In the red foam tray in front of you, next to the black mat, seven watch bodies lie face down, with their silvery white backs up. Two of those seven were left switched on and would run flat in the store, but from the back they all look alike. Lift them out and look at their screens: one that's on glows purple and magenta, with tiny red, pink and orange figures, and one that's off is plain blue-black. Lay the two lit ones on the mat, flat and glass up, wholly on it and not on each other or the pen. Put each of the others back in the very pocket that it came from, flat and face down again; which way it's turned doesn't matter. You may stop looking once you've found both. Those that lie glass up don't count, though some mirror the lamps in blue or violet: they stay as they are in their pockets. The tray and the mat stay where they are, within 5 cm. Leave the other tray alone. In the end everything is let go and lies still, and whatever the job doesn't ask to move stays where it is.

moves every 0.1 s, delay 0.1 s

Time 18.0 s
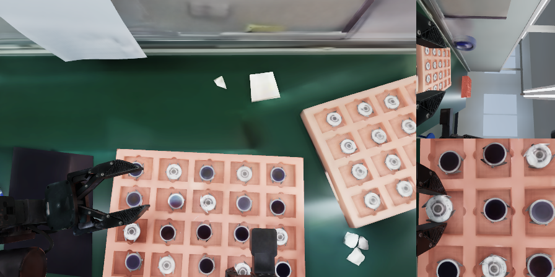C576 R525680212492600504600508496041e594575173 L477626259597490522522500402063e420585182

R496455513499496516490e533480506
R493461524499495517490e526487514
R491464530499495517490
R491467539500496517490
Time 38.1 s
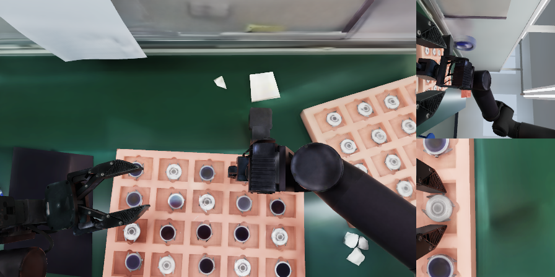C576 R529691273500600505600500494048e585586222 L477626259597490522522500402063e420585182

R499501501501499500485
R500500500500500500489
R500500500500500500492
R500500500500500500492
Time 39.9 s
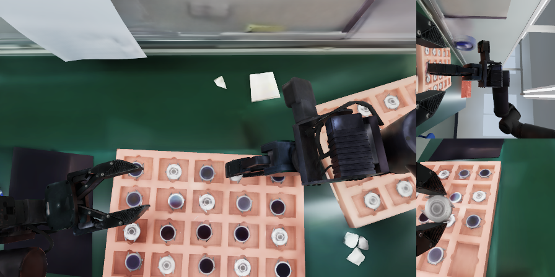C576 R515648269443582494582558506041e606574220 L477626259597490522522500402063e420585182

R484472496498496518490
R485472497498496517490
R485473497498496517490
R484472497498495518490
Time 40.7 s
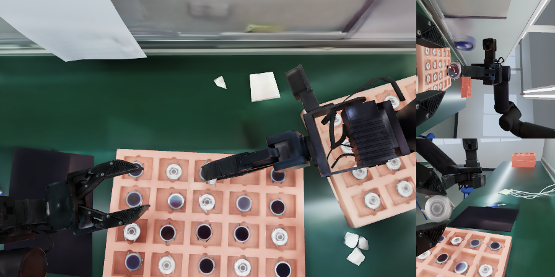C576 R502626265413545481544589510041e605574223 L477626259597490522522500402063e420585182

R498497500
hold
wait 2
R499499500499500503490 L510501502501500497500
R499499499499500506490 L520502504501500495500
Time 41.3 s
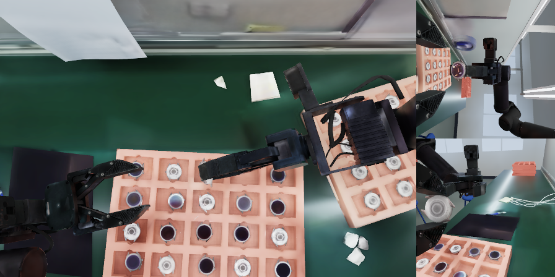C576 R501624265411540480539591509041e604575223 L477626260597489522522500402063e422586183

R501501499498500508490 L531500507501500493500
R501500499497500510490e501498504 L535499508502500493500
R500501500497500509490e502497505 L533499507502500494500e514508518
R501502500499499506490 L533496508501500496500e507505514
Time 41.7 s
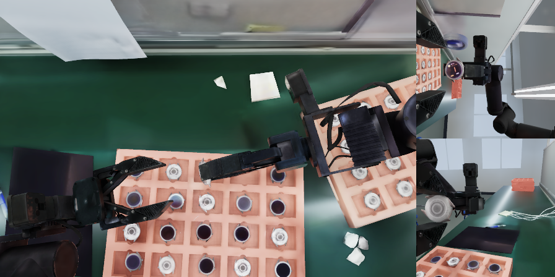C576 R501623265407529479529596506041e604575223 L488626262595480522523500403063e429589187

R501501500499500506490 L534495507
R501500501499500504490 L523495505501501499500
L517495504
L516496504
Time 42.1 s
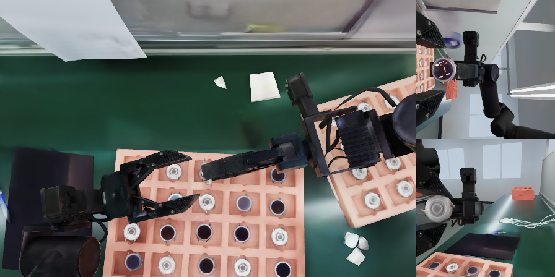C576 R501624265405523479523597505041e604575224 L499625264595478522522500403063e431591190

L516495503e496500505
L513496503e493500506
L507499499500501500469
L502499500500501500469
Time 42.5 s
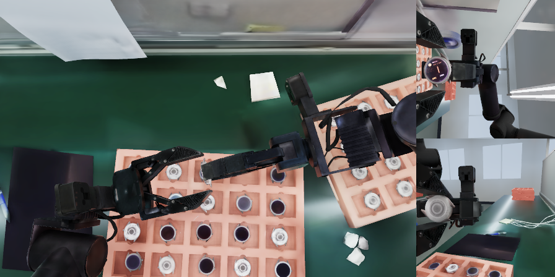C576 R501624265405523478522597505041e604575224 L505624266595477522522500403057e431591191

L500500500500500500476
L500500500500500500492
L500500500500500500492
L500500500500500500492
R500500500500500500520
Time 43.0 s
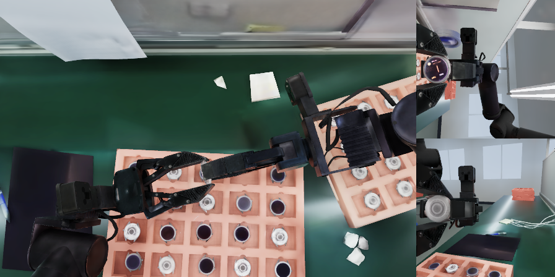C576 R501624265405523478522597505041e604575224 L505624265595478521522500402041e431591192

R500500500500500500520
R500500500500500500516
R500500500500500500507
hold
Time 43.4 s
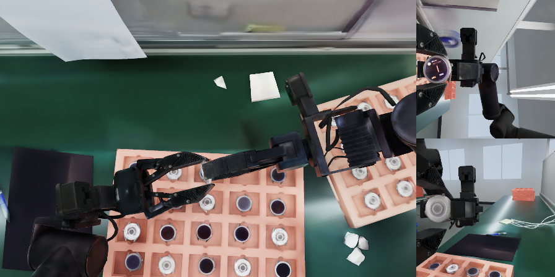C576 R501624265405523478522597505059e604575224 L505624265595478521522500402041e431591192

hold
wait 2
L490502498
L479505496
Re504496503 L470511495498499503490
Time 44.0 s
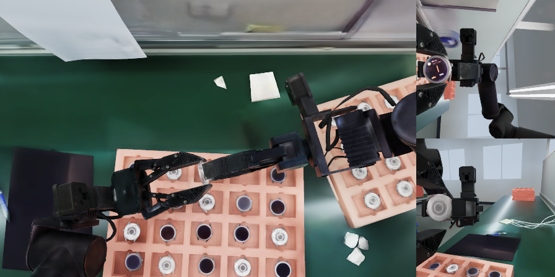C576 R501624265405523478522597505060e604575225 L501624264595477521522500402041e428590191

Re504496503 L467514496497499507490
L466514495497499508490
L466515498495498511490
L467518499493498514490
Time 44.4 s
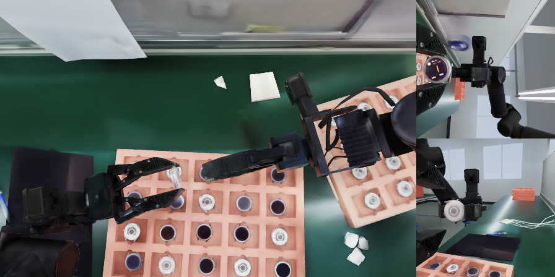C576 R501624265405523478522597505060e604574225 L490629264596487524524498403041e422588189

L473514498495499512490
R501500499504501500500 L473515498495498513490
R502500499508501501500 L471518500493497516490
R502501496505500500500 L478511499495499511490
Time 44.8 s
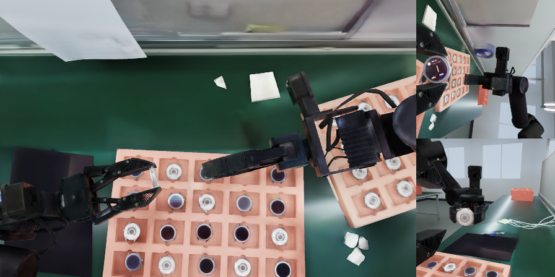C576 R501624265405524480522597509060e605573224 L478636265596508528528494404041e410582184

R503502495508501500500 L479511498495499511490
R505502496515502501500 L474517500493498515490
R504501494510501500500 L479511499496499511490
R503501493510501500500 L479510499496499511490
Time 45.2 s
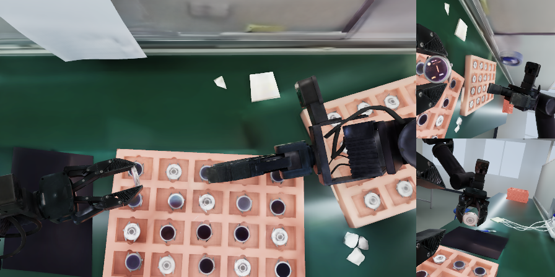C576 R503625263405526485522594524060e610571217 L468642265591528529533493406041e400574181

R505502496516502501500 L474517500493498515490
R504502493510501501500 L479510500495499511490
R504502492509501500500 L480510499495499511490
R505501495516502500500 L474517500493498515490
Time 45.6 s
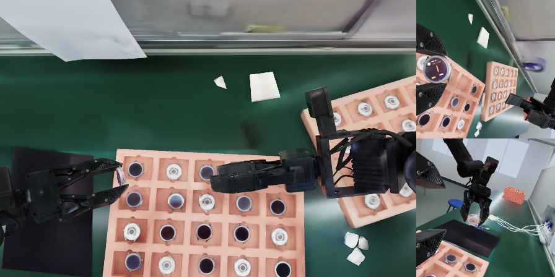C576 R504625263404528492522589539060e613569212 L460647266585544529536491407041e394568181

R504501493510501500500 L480510501496499510490
R503502491509501501500 L481509501496499510490
R505502496516502501500 L473516501493497515490
R504502493510501500500 L480509502496499511490
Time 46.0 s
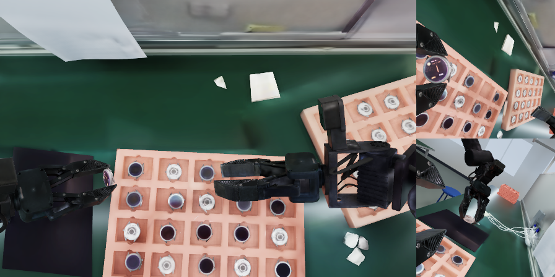C576 R507626262404528502524577559060e616566205 L449655267572564527543490410041e389563182

R503502492509501500500 L481509501496499511490
R505501496516502501500 L473516501493498515490
R503502493510502501500 L481509502495499510490
R504503492509502500500 L481508504496499511490e498500505
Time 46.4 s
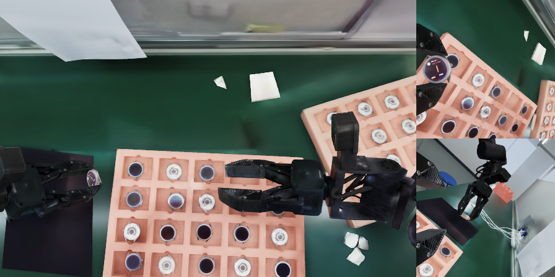C576 R508627260404527508524568569060e617564199 L440659267560576523546490412041e386559184

R506502496515502500500 L473515503494498515490e498501508
R504502495509501500500 L483508506497498510490
R504504494509502500500 L483509506496499510490
R505502496516502501500 L475516503493498514490
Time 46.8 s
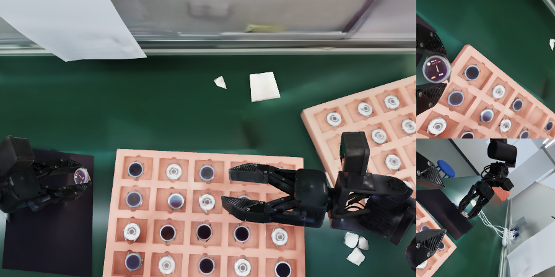C576 R510626260404525515526553581060e617563195 L431665267545588518550491414041e385560187

R504504494510502501500 L482509505496499510490
R504504495509502500500 L485510507497499510490
R505503496514502500500 L475518504494498515490
R504504496510502501500e491506486 L483512505496498510490
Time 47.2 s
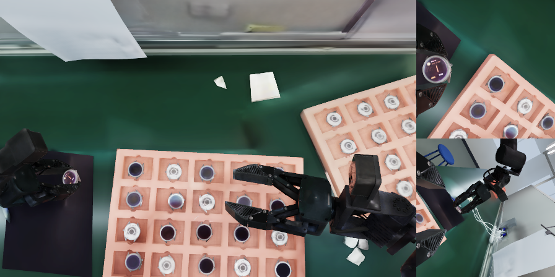C576 R511627258404521521528539588060e616564191 L422671267529595512553494416041e385561192

R504504496509502501500e490507486 L486513507497498509490
R505502497513502500500 L477521504494498513490
R504503496511502500500 L484519504495498510490
R504503497510502501500 L488519508497499508490
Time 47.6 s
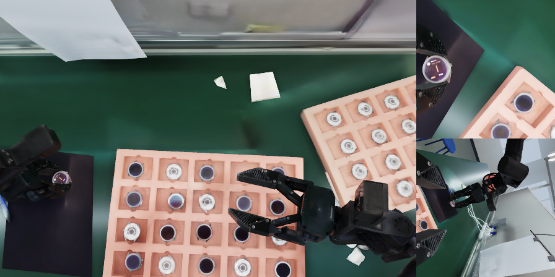C576 R513628257405517526529523593060e612567186 L413678268513599505557497418041e388566199

R504503498510502500500 L487523505497499508490
R504503498509502500500 L490523503497498506490
R503502498507502500500 L493517504498498505490
R503502498506501500500 L497515503499499503490
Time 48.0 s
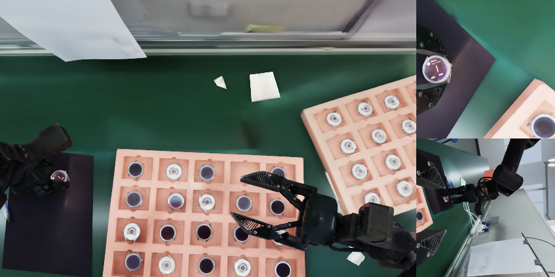C576 R514629256405512530531509595060e608570184 L407688269501600501559500419041e393572205

R503501499506501501500 L501513502
R502502500505501500500 L501511501
R501501500504501500500 L500509501
R502500501504501500500 L501508501
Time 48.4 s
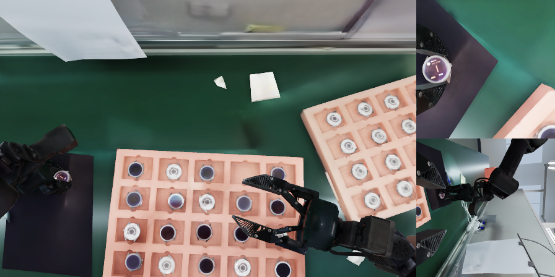C576 R515629255406510532532502595060e606571183 L407692269500600500559500419041e396574207

L501507501
L501507501
L501507501
L501506500
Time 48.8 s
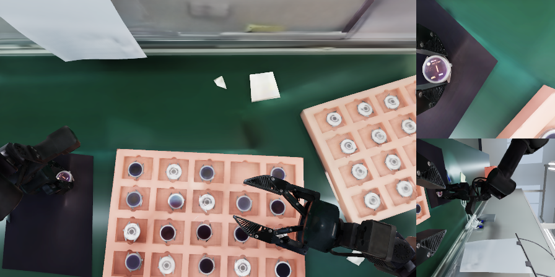C576 R515629255406509532533500595060e605572183 L407695269500600500559500419041e397576207

L501503500500500500517
L501501501500500500517
L501500501500500500514
L501500500500500500505
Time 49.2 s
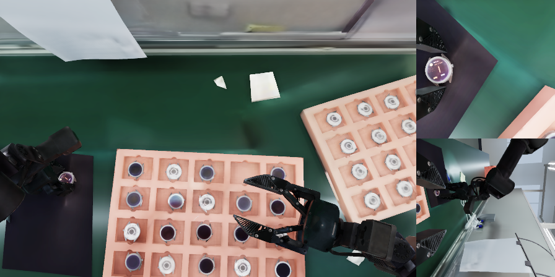C576 R515629255406509533533500594060e605572183 L407696269500600500559500419056e397576207

hold
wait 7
L500489500
L500478500
L500469500
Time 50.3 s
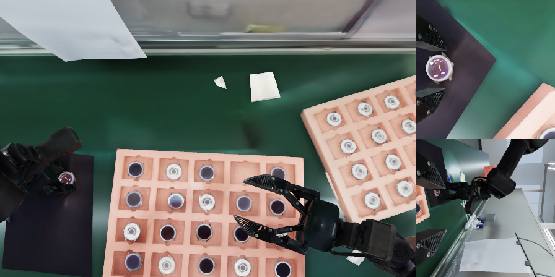C576 R515629255406509533533500594060e605572183 L408692269500600500559500419057e396574206

L501465497500499500500
L503467497
L513480489500495500500
L524492481500491500500
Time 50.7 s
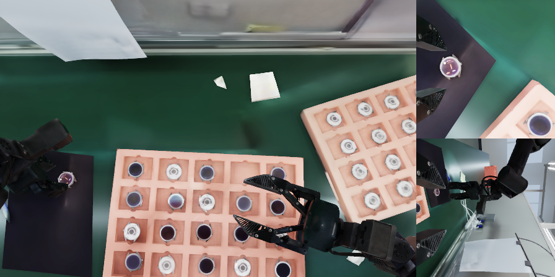C576 R515629255406509533533500594060e605572183 L409681268499600501561501421057e392571203

L533499476500490498500
L533500476500490498490
L532501476500490499490
L534502477501490498493
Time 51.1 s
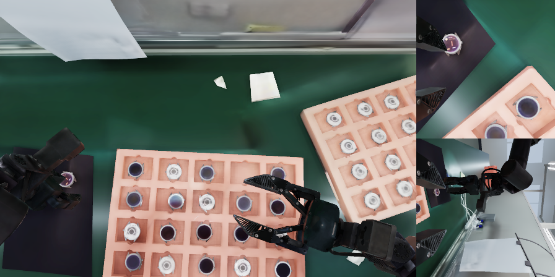C576 R515629255406509533533500594060e605572183 L420679260499600501572501430052e398575196

L533502477501490498500
L532503475500490499500
L533502476500490499500
L533502477500489498500
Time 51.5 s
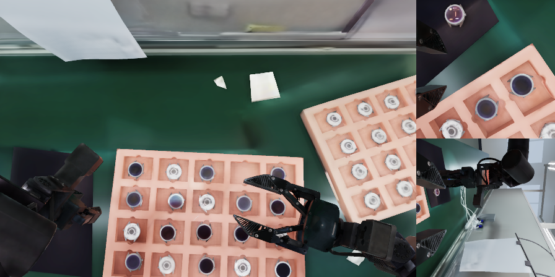C576 R515629255406509533533500594060e605572183 L434680250500600502582502442048e411582186

L532502477500489498500e542510471
L532502475500489499500e544507470
L537503472500489498500
L533502475500489498500
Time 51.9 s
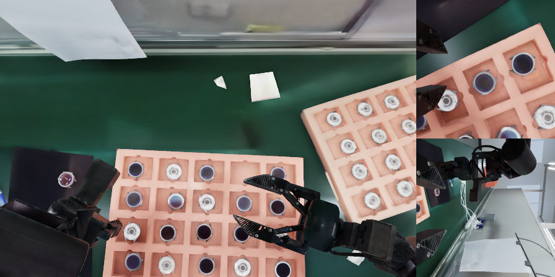C576 R515629255406509533533500594060e605572183 L445680241500600504590502456048e426584175

L532502475500489498500
L532502476500489499500
L533502474499489499500
L533501475500489498500
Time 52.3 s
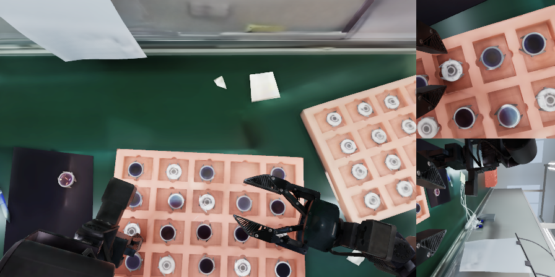C576 R515629255406509533533500594060e605572183 L456681233500600504595502468048e440583166

L532501475500489498500
L529502474499490499500
L522501480500492499500
L515501485500494500500
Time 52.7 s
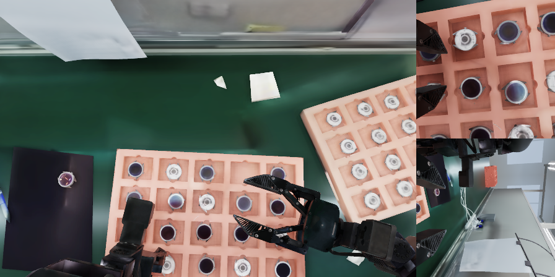C576 R515629255406509533533500594060e605572183 L470681224501600505599500483048e450578158

L512501487500495500500
L511502489500496500500
L510502490499496500500
L509501492499497500500
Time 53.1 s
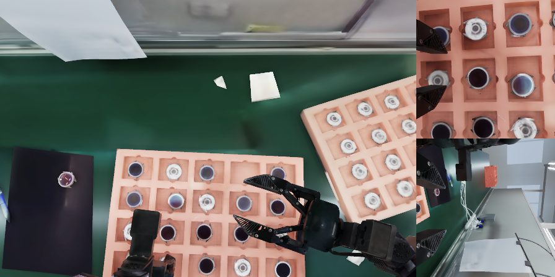C576 R515629255406509533533500594060e605572183 L474682219500600505599500490048e450575155

L507501494
L507501494500498499500
L507501494e492499498
L505501494500498500500e490500499
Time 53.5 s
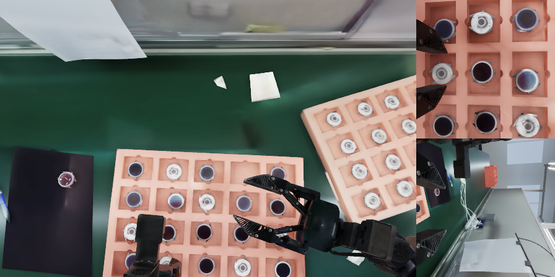C576 R515629255406509533533500594060e605572183 L477682218501600505600500493048e450575154

L502501495
L502501497
L502501498
hold
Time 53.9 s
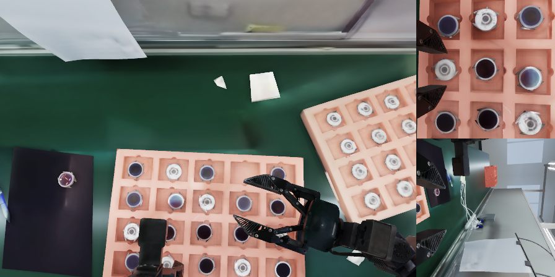C576 R515629255406509533533500594060e605572183 L478682216501600505600500494048e448574154

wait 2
L500507498
L500514496
L499520494
L499522495e483508509
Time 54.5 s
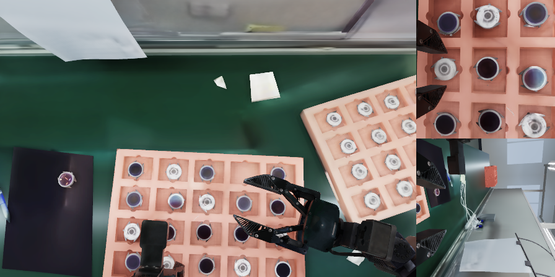C576 R515629255406509533533500594060e605572183 L478687215501600506600500494048e447575155

L499520497e480510512
L496518500
L499512501
L501508501
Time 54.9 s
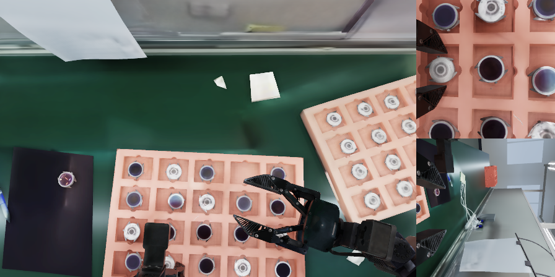C576 R515629255406509533533500594060e605572183 L478693214500600505600500494048e442578158

L500505501e485505509
L500504501e481505509
L497503501500501500485
L499501501500500500485
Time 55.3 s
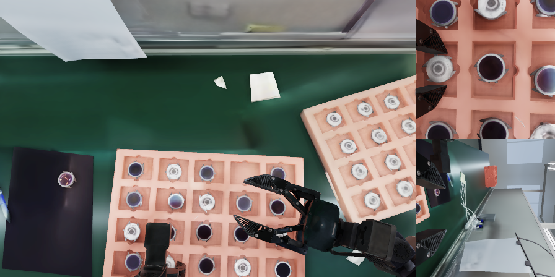C576 R515629255406509533533500594060e605572183 L478695214501600505600500494045e438579160

L499500501500500500488
L499500501500500500492
L499500501500500500492
L500500501500500500492
L500488501
L500477501
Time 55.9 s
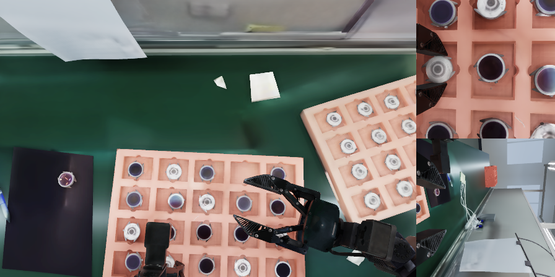C576 R515629255406509533533500594060e605572183 L478694214501600505600500494041e438579160

L501461500499501495490
L500452498498502491490e476487489
L497452507498503488490e471493498
L497457513497505485490
